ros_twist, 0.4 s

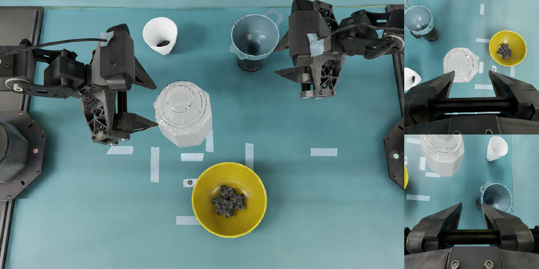R 141 -125 192, 19 62 -76, 96 3 27, 34. L 42 98 227, 6 -65 -75, -99 -10 1, 62. Camera -168 -15 779, 28 5 -96, 2 -100 -4

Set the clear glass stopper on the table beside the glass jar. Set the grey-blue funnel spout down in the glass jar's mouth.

right_twist: {linear: {x: 0.054, y: -0.006, z: -0.046}, angular: {x: -0.35, y: 0.14, z: 0.14}}
right_gripper: {position: 0.034}
left_twist: {linear: {x: 0.028, y: -0.011, z: -0.029}, angular: {x: 0.33, y: 0.02, z: 0.06}}
left_gripper: {position: 0.062}
